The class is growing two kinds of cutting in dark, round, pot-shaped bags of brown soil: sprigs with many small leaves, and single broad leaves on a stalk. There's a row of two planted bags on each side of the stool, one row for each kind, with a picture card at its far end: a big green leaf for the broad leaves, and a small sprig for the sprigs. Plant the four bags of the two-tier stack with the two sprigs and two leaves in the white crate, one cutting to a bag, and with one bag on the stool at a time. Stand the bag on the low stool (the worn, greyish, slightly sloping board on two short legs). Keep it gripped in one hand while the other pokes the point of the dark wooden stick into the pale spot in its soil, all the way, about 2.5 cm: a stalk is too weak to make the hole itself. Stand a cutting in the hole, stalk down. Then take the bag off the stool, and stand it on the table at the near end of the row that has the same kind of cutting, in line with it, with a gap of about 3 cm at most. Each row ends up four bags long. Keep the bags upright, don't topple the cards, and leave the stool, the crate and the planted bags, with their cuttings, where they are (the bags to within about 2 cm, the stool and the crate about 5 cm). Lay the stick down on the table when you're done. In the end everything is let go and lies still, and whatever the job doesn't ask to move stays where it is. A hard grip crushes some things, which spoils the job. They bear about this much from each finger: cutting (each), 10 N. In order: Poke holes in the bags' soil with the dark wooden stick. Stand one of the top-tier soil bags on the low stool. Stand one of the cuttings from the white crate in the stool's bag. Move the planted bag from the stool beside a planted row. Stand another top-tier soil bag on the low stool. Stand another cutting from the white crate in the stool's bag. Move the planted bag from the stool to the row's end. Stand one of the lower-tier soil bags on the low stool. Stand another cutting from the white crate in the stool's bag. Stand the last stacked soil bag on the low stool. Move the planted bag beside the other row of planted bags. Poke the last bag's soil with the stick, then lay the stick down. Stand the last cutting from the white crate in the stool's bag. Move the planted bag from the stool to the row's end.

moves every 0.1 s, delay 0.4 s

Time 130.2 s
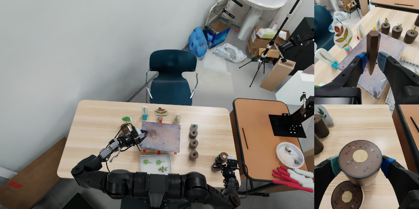C558 R614799342505542590600500495057e587737267 L493761364578536551550513414017e419728296

R464482509503491501490
R465482509503491501490
R464484509503491500490
R464485509503491500490
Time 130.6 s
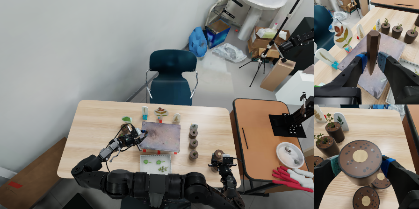C558 R603792344496541591600500504057e589731263 L493761364578536551550513414017e419728296

R463486509503491501490
R462488508503491501490
R462488509503491500490
R462488510503491501490
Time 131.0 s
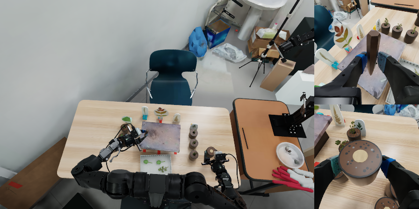C558 R589787347485539591599501516057e590728262 L493761364578536551550513414017e419728296

R462489510504491501490
R461490509503491501490
R461491509503491502490
R460492510504491502490
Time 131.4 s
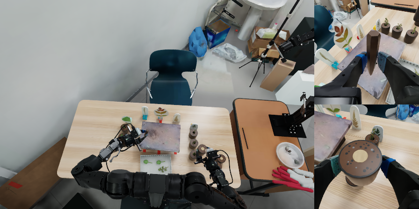C558 R575785350473539588596501529057e591729263 L493761364578536551550513414017e419728296

R461493510504491502490
R460494509503491502490
R461494510503491502490
R460494510503491502490
